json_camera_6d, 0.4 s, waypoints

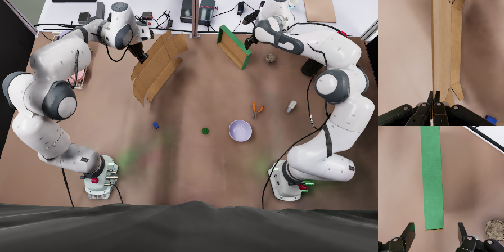R 374 -486 1229, -5 22 97, 82 -54 17, 66. L -266 -366 1152, 4 33 94, 83 51 -21, 4. Camera 1219, -1 -32 -95
{"right": {"position": [0.374, -0.486, 1.229], "rotation": [-0.566, -0.811, 0.148, 0.823, -0.544, 0.166], "gripper": 0.066}, "left": {"position": [-0.266, -0.366, 1.152], "rotation": [0.554, -0.793, 0.254, 0.831, 0.513, -0.215], "gripper": 0.004}}

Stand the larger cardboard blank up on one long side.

{"right": {"position": [0.374, -0.486, 1.229], "rotation": [-0.567, -0.810, 0.148, 0.822, -0.545, 0.166], "gripper": 0.066}, "left": {"position": [-0.199, -0.366, 1.122], "rotation": [0.805, -0.565, 0.182, 0.592, 0.789, -0.167], "gripper": 0.000}}
